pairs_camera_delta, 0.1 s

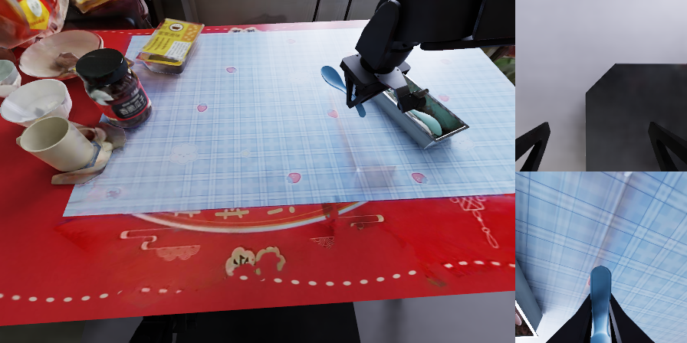R 198 -144 469, -4 44 90, -91 35 -21, 15. L -242 408 696, 0 16 99, 100 -1 0, 99. Base. Camera 422, -1 -50 -86

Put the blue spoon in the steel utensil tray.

R: position x=+21 y=-13 z=+7 rotation rx=-0.2 ry=-0.7 rz=-1.2 grip=-5 | L: rotation rx=+0.1 ry=+0.0 rz=+0.1 | base forward=+0 left=+0 turn_left=+0.0
